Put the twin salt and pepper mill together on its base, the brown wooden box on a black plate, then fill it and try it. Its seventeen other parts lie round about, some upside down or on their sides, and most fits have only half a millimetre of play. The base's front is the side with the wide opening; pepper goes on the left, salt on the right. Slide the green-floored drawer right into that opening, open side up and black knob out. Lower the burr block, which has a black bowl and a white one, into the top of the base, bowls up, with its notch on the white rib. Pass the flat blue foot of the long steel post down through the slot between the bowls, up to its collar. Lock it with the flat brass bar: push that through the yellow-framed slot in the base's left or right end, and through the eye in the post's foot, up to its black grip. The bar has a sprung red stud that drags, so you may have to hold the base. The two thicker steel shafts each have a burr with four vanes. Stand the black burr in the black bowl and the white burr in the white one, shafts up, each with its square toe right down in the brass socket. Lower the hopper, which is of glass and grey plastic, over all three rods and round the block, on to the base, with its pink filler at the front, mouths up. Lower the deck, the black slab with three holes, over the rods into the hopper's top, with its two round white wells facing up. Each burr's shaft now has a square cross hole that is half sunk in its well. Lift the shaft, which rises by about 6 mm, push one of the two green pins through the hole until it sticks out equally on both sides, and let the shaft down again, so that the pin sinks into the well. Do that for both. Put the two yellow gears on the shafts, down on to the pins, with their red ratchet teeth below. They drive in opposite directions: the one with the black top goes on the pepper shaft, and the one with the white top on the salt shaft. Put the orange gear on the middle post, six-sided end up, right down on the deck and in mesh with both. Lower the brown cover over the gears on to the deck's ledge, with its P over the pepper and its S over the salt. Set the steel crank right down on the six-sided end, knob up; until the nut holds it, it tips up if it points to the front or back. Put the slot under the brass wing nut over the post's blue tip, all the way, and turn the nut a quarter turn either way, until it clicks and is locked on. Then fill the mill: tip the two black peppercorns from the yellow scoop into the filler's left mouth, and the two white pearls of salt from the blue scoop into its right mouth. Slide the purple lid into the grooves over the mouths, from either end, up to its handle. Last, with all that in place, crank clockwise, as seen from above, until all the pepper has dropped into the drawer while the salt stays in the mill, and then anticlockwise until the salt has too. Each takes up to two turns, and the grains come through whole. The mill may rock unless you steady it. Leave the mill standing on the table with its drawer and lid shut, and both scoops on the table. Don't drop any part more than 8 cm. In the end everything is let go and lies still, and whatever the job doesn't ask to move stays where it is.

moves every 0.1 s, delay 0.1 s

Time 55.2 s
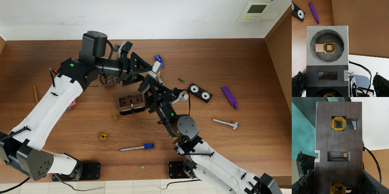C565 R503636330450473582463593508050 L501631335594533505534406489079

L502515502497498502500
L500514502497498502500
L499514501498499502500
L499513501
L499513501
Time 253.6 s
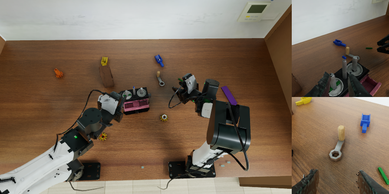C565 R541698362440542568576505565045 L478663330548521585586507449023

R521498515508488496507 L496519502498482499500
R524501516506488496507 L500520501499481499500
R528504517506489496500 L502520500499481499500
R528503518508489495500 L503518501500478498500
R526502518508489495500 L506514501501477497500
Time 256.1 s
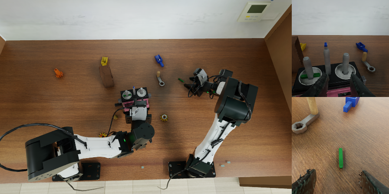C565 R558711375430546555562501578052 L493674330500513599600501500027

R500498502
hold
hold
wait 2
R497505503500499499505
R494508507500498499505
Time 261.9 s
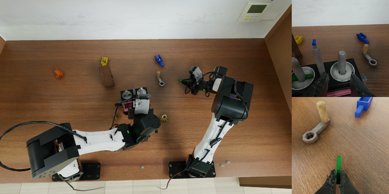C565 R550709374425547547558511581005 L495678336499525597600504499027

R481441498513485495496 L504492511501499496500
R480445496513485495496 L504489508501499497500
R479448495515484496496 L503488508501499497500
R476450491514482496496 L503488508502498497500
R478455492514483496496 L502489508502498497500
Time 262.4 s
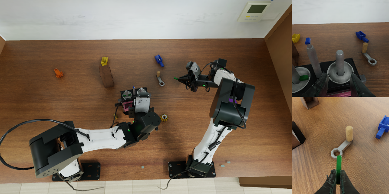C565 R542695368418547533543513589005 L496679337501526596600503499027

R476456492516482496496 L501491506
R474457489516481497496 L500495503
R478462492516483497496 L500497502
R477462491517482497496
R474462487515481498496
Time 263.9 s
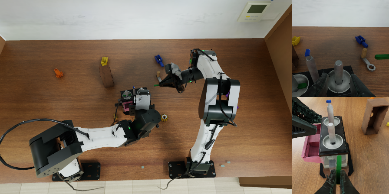C565 R516678351410543491491503600005 L496677339500525597600501500027

R495505494503493497496
R495505494503493497496
R495504494503494497496
R497502495503495498496
R499502496502496498496
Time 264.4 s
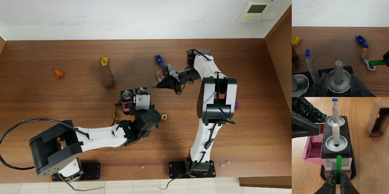C565 R514680349411544487486501599005 L496677339500525597600501500027

R500502497501497498496
R501501497501497497496
R501500497501498497496
R501500497501498497496
R500499498502498498496
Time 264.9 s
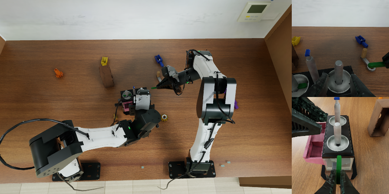C565 R514680349411544486485501599005 L496677339500525597600501500027

hold
R500498500
R500497501
R500497501
R500497501
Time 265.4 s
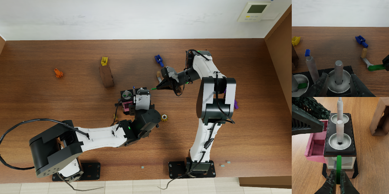C565 R514681348412546485483501599005 L496677339500525597600501500027

R500497501
R496501501 L499502503
R491504501501499500496 L499503507
R488508500 L499505509
R488510498499499500496 L501506508
R492509497497500500496 L503505506
R492508495495501500496 L504505505
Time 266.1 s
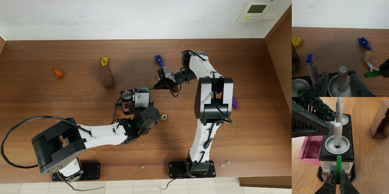C565 R510682349413547484480496598005 L495678342497524597600500503027

R492508496496502500496 L504505506
R492507495495502500496 L504505505
R492504494495502500496 L504505506
R492502495496502501496 L504505506499502501500
R492500495497502501496 L504505506
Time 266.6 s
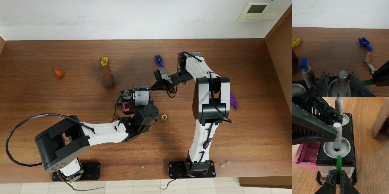C565 R507685349414547483479498598005 L495679345497524597600500503027

R495498495497502501496 L504504503
R497498495497502501496 L504502501
R499498496497502501496 L504501500
R499498496498502501496 L503502500
R499498497 L503502499
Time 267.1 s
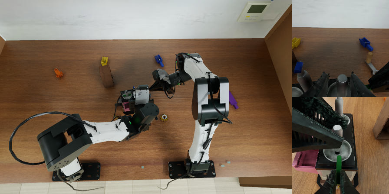C565 R505685348414547482479499598005 L495679346497524597600501503027

R499498497 L503502499
R499498498 L503502499
R499499499 L502502499
hold
hold
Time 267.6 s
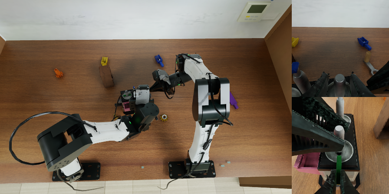C565 R505685347414547483481500598005 L495680346498525597600501501027

hold
hold
hold
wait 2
L499501500499500500495
L499501500499500500495
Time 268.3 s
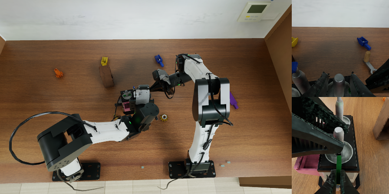C565 R505685347413546483481500598005 L496680346499525597600501501027

L500500500500500500495
L500500500500500500495
L499500500500500500495
L499500500500500500495
L499500500500500500495
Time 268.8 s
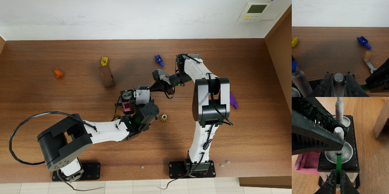C565 R505685347413546483481500598005 L496680346499525597600501501018

L500500500500500500495
L500500500500500500495
L500500500500500500495
L499500500500500500495
L499500500500500500495
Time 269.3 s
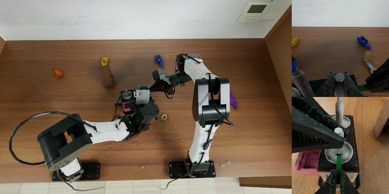C565 R505685347413546483481500598005 L496680346499525597600501501012

L499500500500500500495
L499496500500500499509
L499492500501500498500
L499492500
L499492499
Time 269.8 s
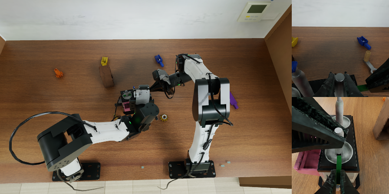C565 R505685347413546483481500598005 L496680346499525597600501501012

L499492499
L499492500
L499492500
L499493499
L499493499
L499495500
L500497500
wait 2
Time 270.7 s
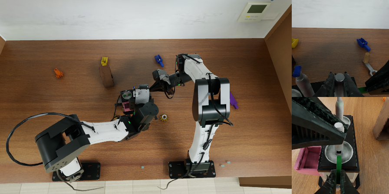C565 R505685347413546483481500598005 L495678346499524597600500501012

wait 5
R498500499
R495500499500499501496
R495499499
R497499500
R498499500
R497499500
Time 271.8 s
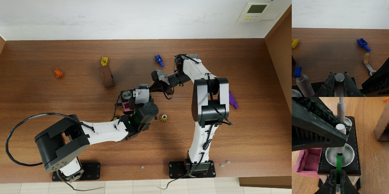C565 R504685347413547482480500598005 L495678346499524597600500501012

R495499500
R494498499
R496498499
R496498499
R496498499
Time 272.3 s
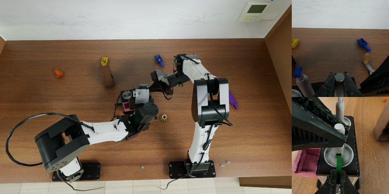C565 R504685347413547483480499598005 L495678346499524597600500501012

R496498499
R496498499
R496498499
R496498499
R497498499
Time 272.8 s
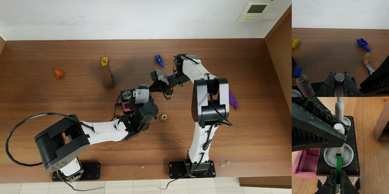C565 R504685347413547483481500598005 L495678346499524597600500501012

R497498499
R497498499
R497498499
R497498499
R497498499
R498498499
R498498499
R498498499
R498498499
R498498499
R498498499
R498499500
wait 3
R499499499
R499499499
hold
hold
R505498502
R511498503
R517497505
R522499511
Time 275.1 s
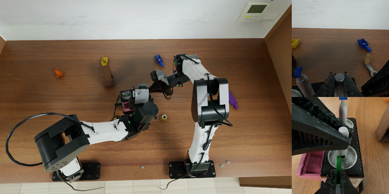C565 R503684345413545481480502598005 L495678346499524597600500501012

R525504514504501499496
R520511513503501497496
R516515511502502496496
R513515510501502495496
R511515508500502495496
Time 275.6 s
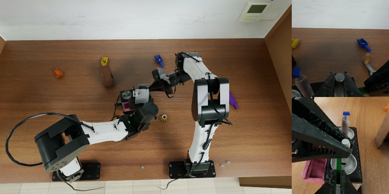C565 R503680346411542480478499597005 L495678346499524597600500501012

R510515507499502495496
R508515506499502495496
R505515505498502495496
R506515504498502495496
R506513503498502495496
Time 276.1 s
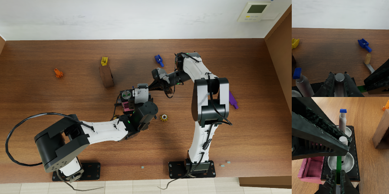C565 R503681347411542482479498598005 L495678347498524597600500502012

R507513502498501495496
R507512501498501495496
R507511501499500495496
R507511501499500495496
R507511501499500496496
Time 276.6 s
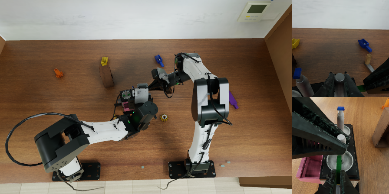C565 R503682347411542482480499598005 L495678347498524597600500502012

R507510501499500496496
R506509501499501497496
R506508501
R505506501
R505504502
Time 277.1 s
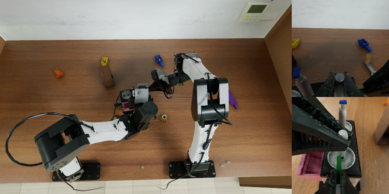C565 R503683347413545481479499598005 L495678347498524597600500502012

R503503501
R502502501
hold
hold
hold
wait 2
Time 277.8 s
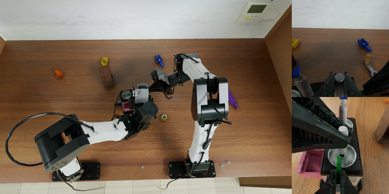C565 R504684347413545481479500598005 L495678347499524597600500502012

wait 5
R500500501
R500501503
R497501502
R494500501501499500496
R494497500
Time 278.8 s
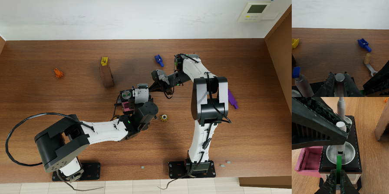C565 R504685347413545482480500598005 L495678347499524597600500502012

R495497499
R496497500
R497497500
R497497500
R496497500
R497497500
R497497500
R497497500
R498497500
R499497501
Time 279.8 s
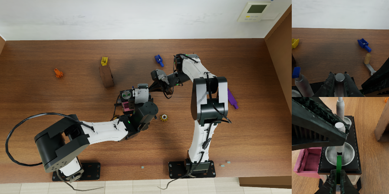C565 R503685347413545481479501598005 L495678347499524597600500501012

R500497501
R500498502
R500498502
R500498501
R500498501
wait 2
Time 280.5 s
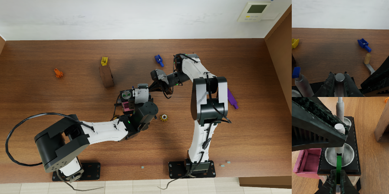C565 R503685348413546481479500598005 L495678347499524597600500501012

hold
hold
R500499499
R500498499
R500498499
R500498499
R500498499
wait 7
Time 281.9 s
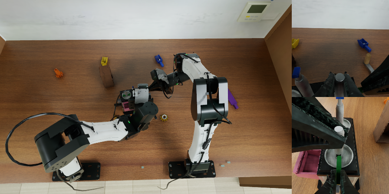C565 R503685348413546482479500598005 L495678347499524597600500501012

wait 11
R499500500
R497500500
R496500499
R495500499
R497499500
hold
hold
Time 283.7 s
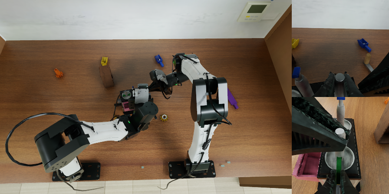C565 R502685347413546482479500598005 L495678347499524597600500501012

hold
R497500500
R495500499
R494500499
R494500499
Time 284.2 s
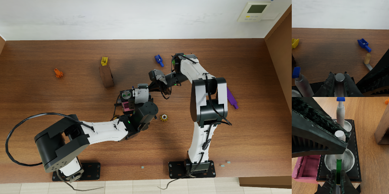C565 R501685347413546481479499598005 L495678347499524597600500501012

R494500499
R495500499
R495500499
R495500499
R494500499499500500496
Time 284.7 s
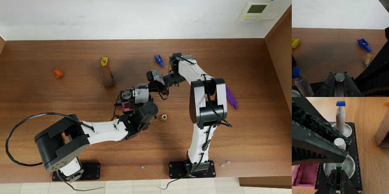C565 R499685346413546482479499598005 L495678347499524597600500501012

R494500499
R496500499
hold
hold
hold
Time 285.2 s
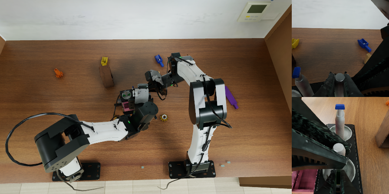C565 R497685346413546482479500598005 L495678347499524597600500502012

hold
hold
R498500500
R497499500
R498499500
R498500500
R498500500
R498500500
R498499500
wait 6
R499500500501499501520
R499500500501499501520
R499500500501499501514
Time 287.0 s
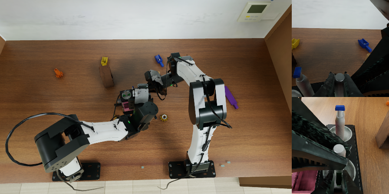C565 R497685346413546481478500598016 L495678347498524597600500502012

R503499502
R503499503
R503499503
R509495504499502501500
R515490505
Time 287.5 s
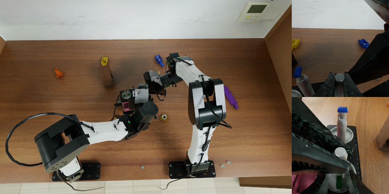C565 R496685346414546480477499597023 L495678347498524597600500502012

R517487507
R516487509
R512491508
R513498507 L500502500
R515502506 L500503500
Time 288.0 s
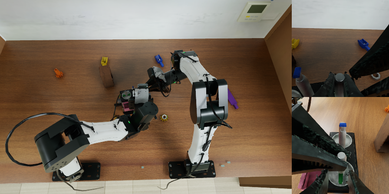C565 R500678346412544480478499597023 L495678347498524597600500502012

R515503507500501497500 L500504500
R515504507500501497500 L500505500499499501500
R514506506500501497500 L500505500
R513509505500501497500 L500507500
R511510505500501496500 L500509500499499502500
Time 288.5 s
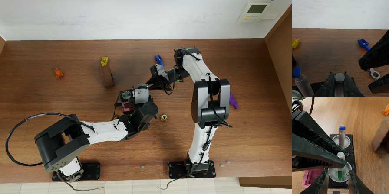C565 R502675347412543481478498597023 L495678346498524597600500502012

R509511504499501496500 L500509500
R509511504499501496500 L500509500
R509511504499501496500 L500508500499499502516
R509511504499501496500 L500507500499499502516
R508510503499501496500 L498507500499499502509
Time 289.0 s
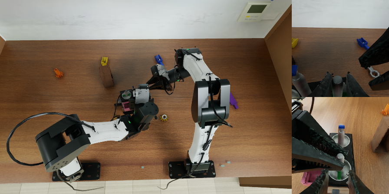C565 R503676347412543481478498598023 L496678346500525597600500501023

R506507502499500497500 L496508500499498503500
R504504501 L496508500499498503500
R502503500 L496506500
L495503500
L495501500
